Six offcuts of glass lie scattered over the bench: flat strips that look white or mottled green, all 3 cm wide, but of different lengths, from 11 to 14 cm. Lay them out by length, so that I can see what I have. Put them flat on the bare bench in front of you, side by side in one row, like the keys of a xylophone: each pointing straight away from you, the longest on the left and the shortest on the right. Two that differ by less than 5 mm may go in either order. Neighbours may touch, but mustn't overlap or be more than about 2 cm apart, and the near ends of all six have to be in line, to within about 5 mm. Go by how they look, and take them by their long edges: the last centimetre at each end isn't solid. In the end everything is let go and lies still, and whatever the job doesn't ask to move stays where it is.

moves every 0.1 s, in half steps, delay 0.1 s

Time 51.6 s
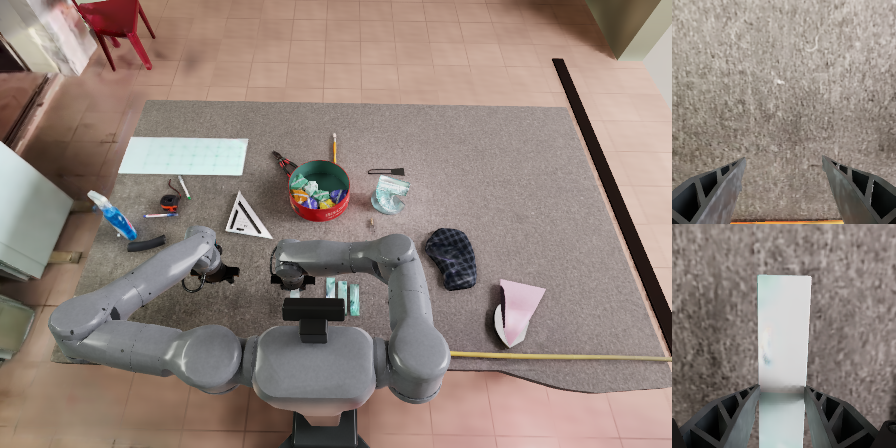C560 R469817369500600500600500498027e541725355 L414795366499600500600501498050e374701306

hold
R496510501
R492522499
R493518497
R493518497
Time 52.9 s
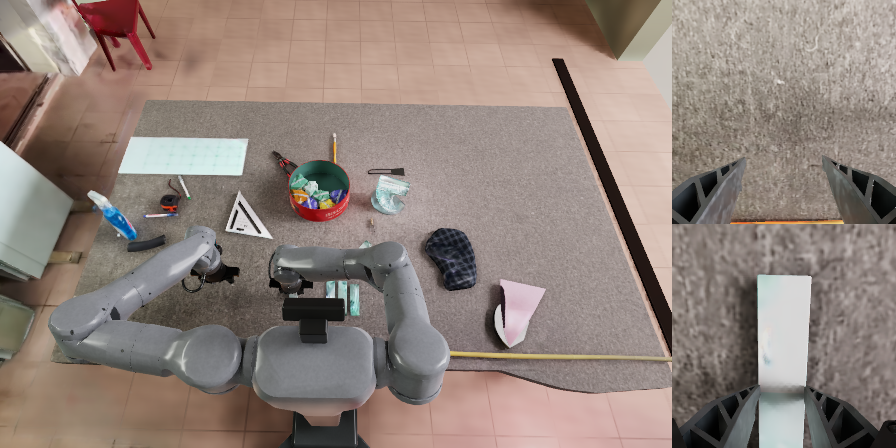C560 R467826369500600500600500498027e538730352 L414795366499600500600501498050e374701306

hold
R500502500500500500514
R500502500500500500510
R500502500500500500506
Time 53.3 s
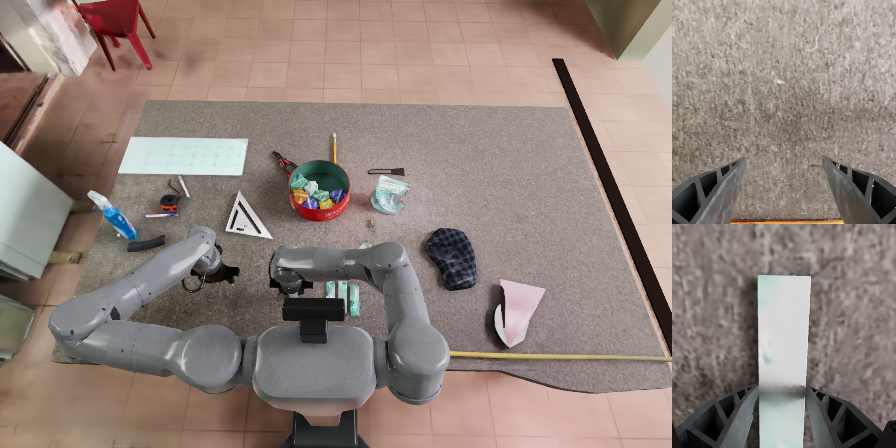C560 R467826369500600500600500498036e538730352 L414795366499600500600501498050e374701306

hold
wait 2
R500488500
R500478500
R502470502500504502514
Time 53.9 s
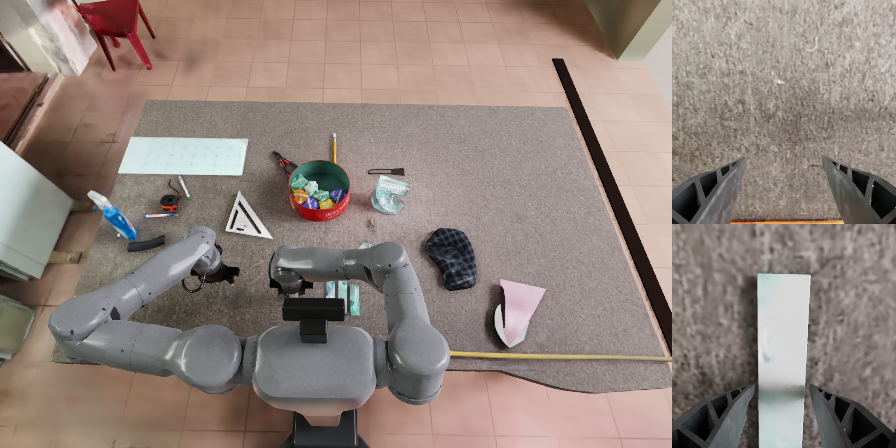C560 R467825369500600500600500498036e538730352 L414795366499600500600501498050e374701306

R505468503500508502514
R511470502500510500509
R513470504500510500500
R511480502500506500500
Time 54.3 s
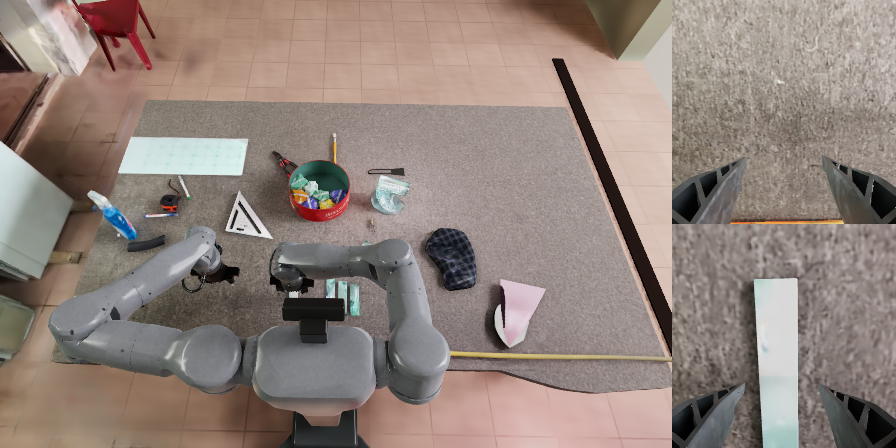C560 R468820369500600500600500493049e541728353 L414795366499600500600501498050e374701306

R505490503
hold
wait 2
R527500528500512500500e518496501
R598506591498538498500e557490501
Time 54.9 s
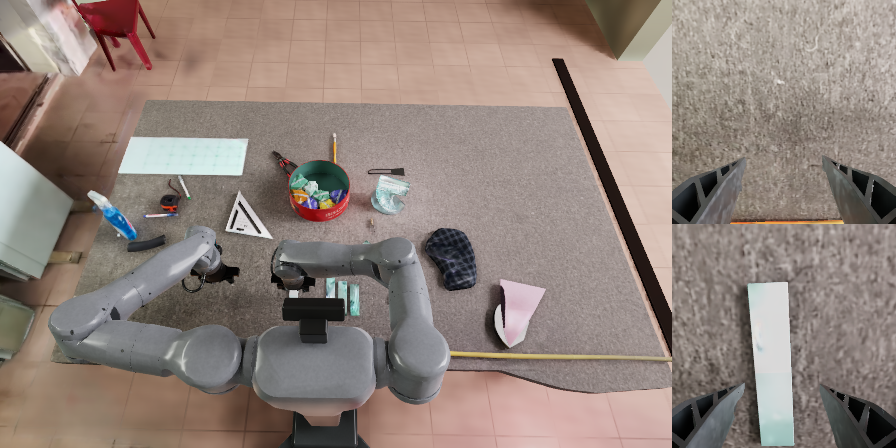C560 R470818369500600500600500491050e544727353 L414795366499600500600501498050e374701306

R689508659497566496500e601482495
R754498689501584496500e625474485
R672494617504554497500e581482489
R654488586504544499500e566482485
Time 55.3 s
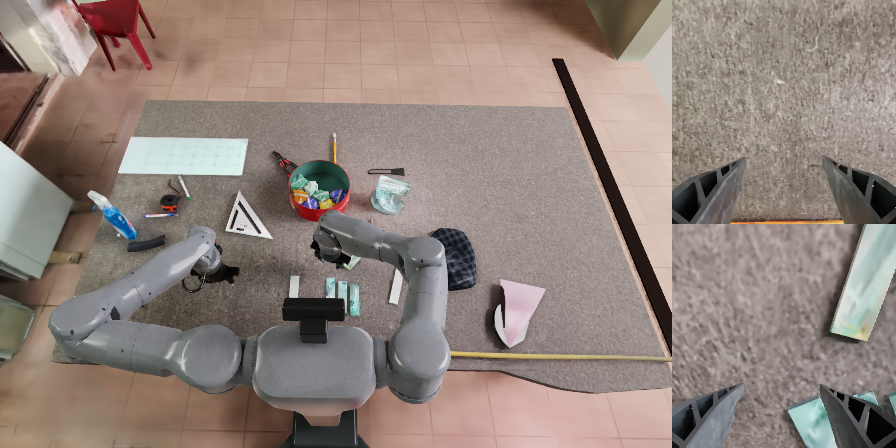C560 R504818396501600499587499451050e560724352 L414795366499600500600501498050e374701306

R620486561502536502500e552486485
R597490549504526497500e537490490
R522496511500508500500
hold
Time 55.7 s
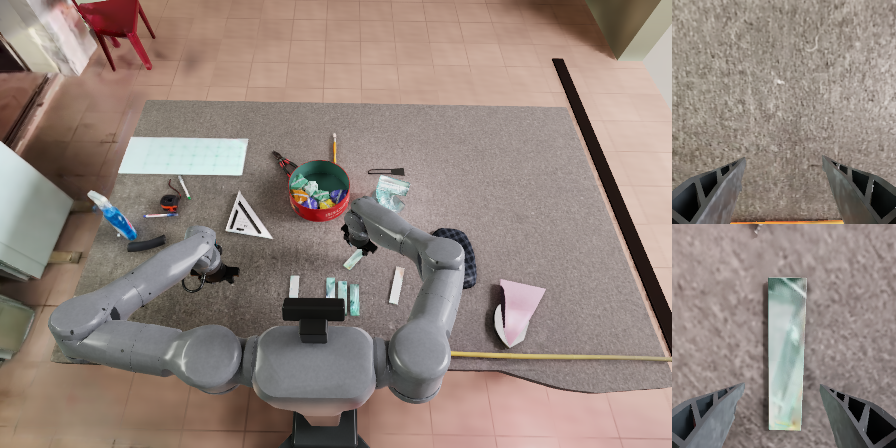C560 R523817406501600500576500435050e569721350 L414795366499600500600501498050e374701306

hold
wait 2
R504510501
R507518503
R509524503
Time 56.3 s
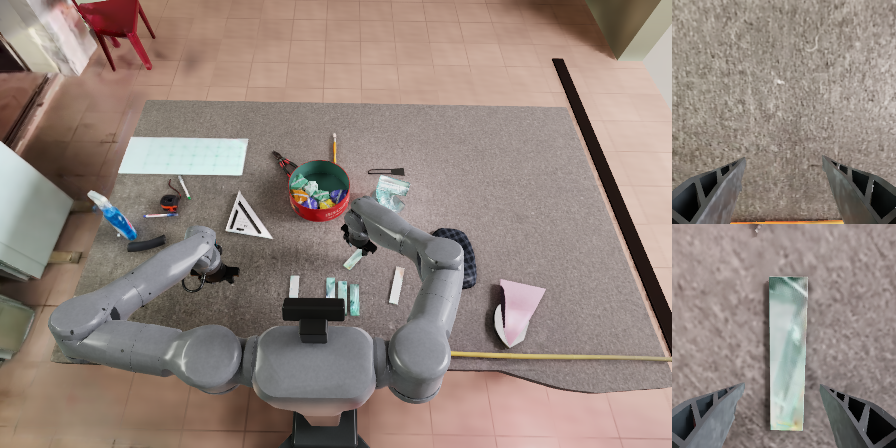C560 R523817407500600500575500434050e568722350 L414795366499600500600501498050e374701306

R508526501e494536489
R506526501500498498495e494540487
R499530494498500502495
R499528496498500500495
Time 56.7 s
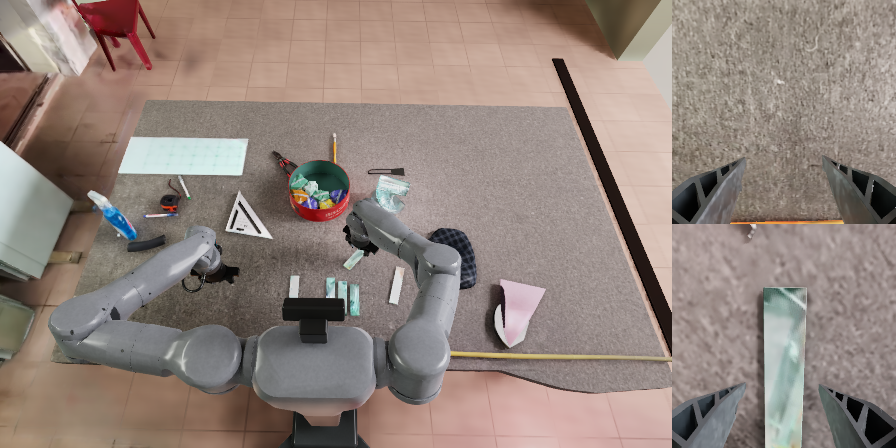C560 R525822408501600500576500435047e567727349 L414795366499600500600501498050e374701306

R502524500
R500514500
R500510498e497518492
R500508498e498518490
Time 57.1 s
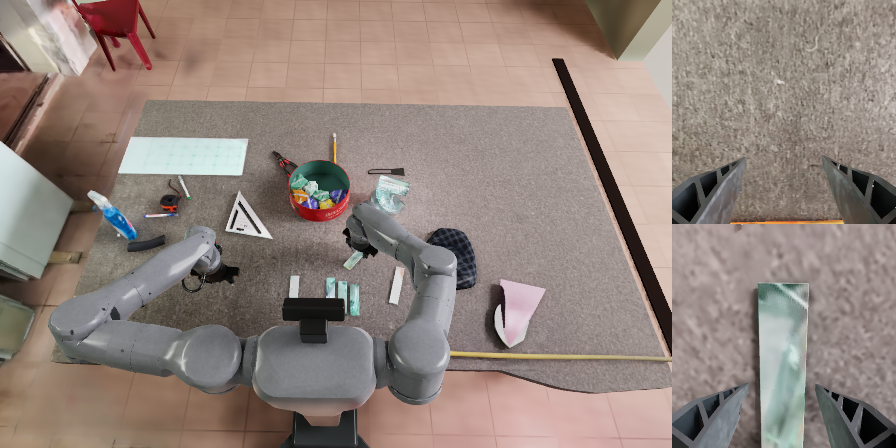C560 R525825408501600500576499435044e565729348 L414795366499600500600501498050e374701306

R497508494
R499506496
R500502500500500500472
R500502500500500500472
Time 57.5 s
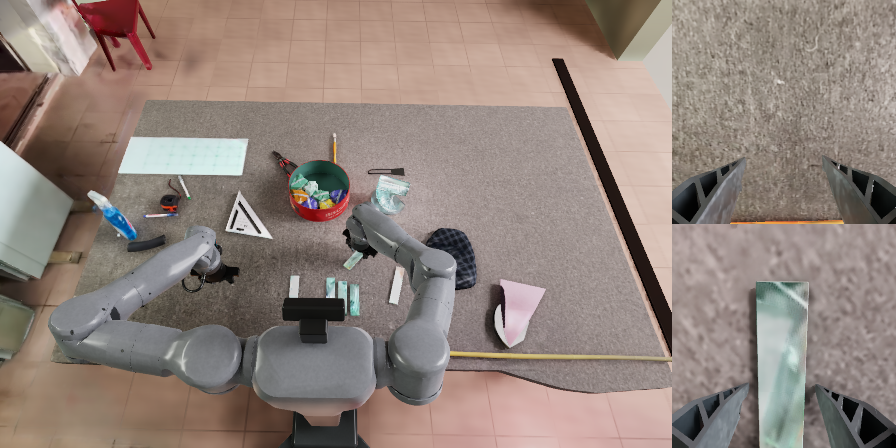C560 R525826407501600500576499435038e565731347 L414795366499600500600501498050e374701306

R500500500500500500483
R500500500500500500490
R500500500500500500490
R500500500500500500490
R500490500
R500478500
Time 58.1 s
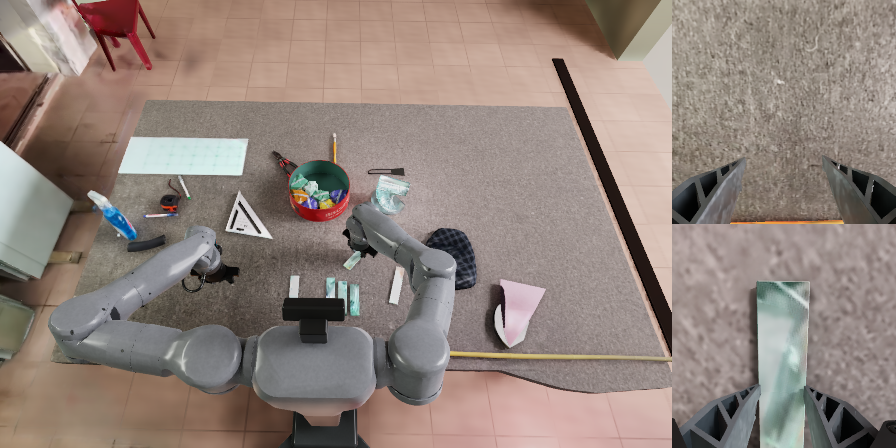C560 R525826407501600500576499435026e565731347 L414795366499600500600501498050e374701306

R498470500500488500490
R496468499502478500490
R495470495502474500490
R494472491500474500490
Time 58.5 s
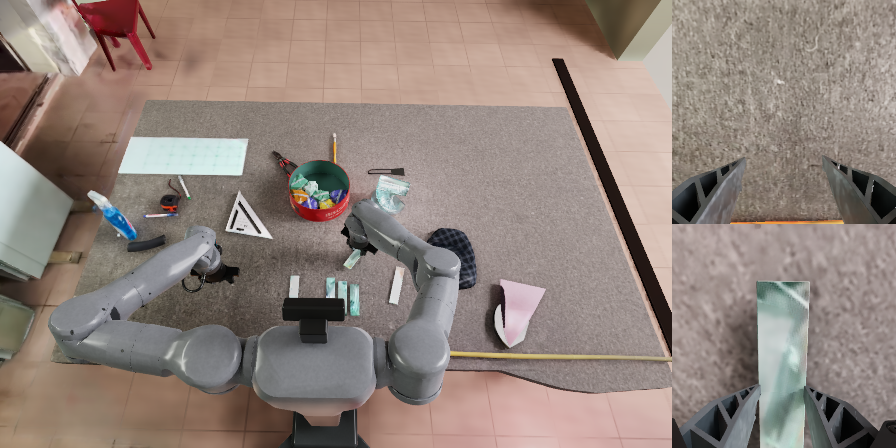C560 R524821406501600500582499443026e567729347 L414795366499600500600501498050e374701306

R499482496500484500490
R500492500
hold
hold
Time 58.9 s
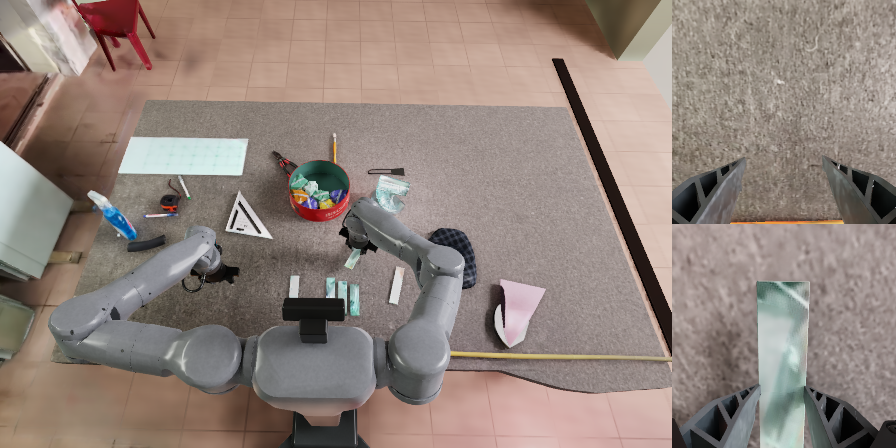C560 R523818406500600500587500451026e569727348 L414795366499600500600501498050e374701306

hold
R482498489502494500490e498498502
R432498459502478500490e489496508
R378498413500458500490e474492514
R348496369500444500490e464490518
R361496347500442502490e464488518
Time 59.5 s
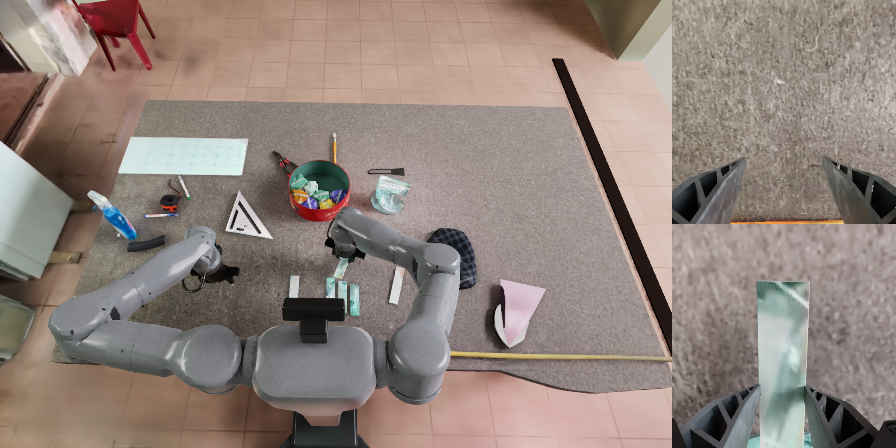C560 R508818394501600501595499468026e566726349 L414795366499600500600501498050e374701306

R396498351498448502490e470488515
R444498396498466500490e479492510
R478498455498486500490e489496506
R495498493
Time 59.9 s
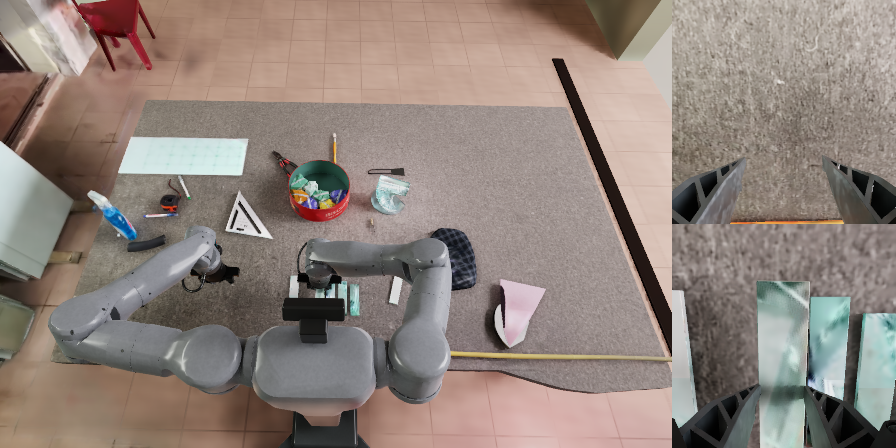C560 R490818369500600500600500497026e561724352 L414795366499600500600501498050e374701306

hold
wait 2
R497510496
R493522493
R494528491
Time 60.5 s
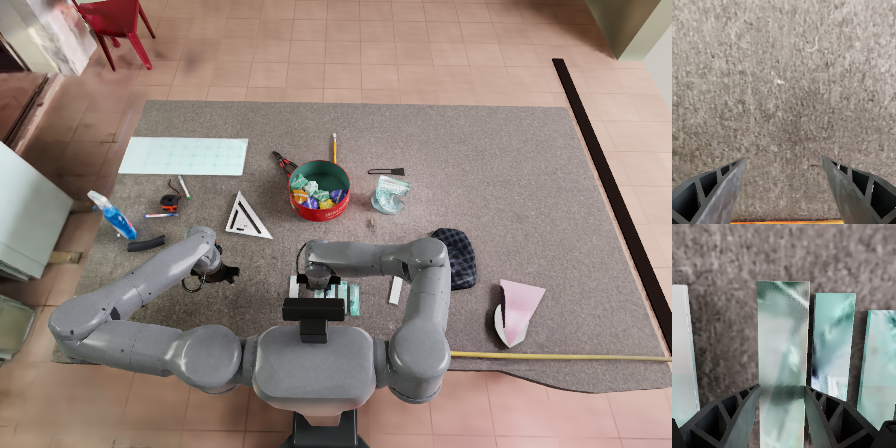C560 R490819369500600500600500497026e561725352 L414795366499600500600501498050e374701306

R494528491
R497526494
R497524496
R500518498
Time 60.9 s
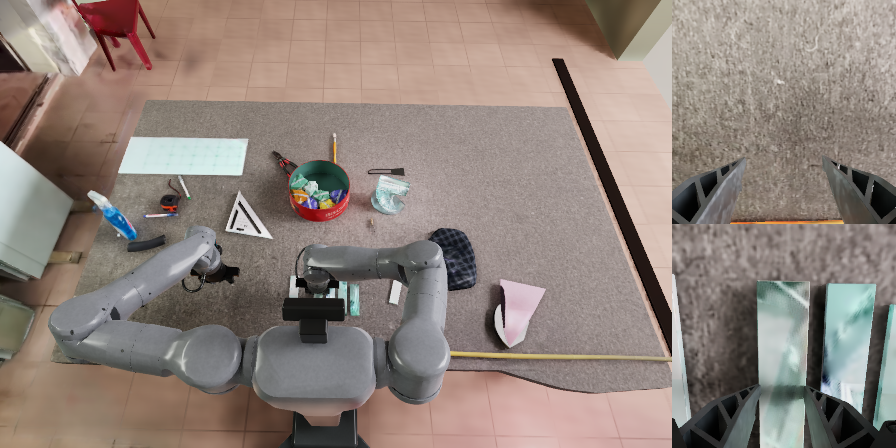C560 R489824368500600500600500497026e559727351 L414795366499600500600501498050e374701306

R500512498
R500508498
R500504498
R500504498
